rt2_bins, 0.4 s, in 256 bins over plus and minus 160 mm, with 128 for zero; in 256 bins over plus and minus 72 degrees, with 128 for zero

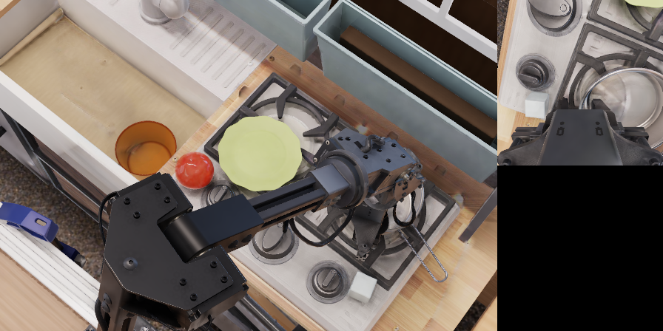R 307 -93 52, -4 -4 -100, 93 36 -5, 26. Camera 10 -164 848, 31 25 -92, 63 -78 0

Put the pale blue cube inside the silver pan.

0 112 121 136 124 130 76 92
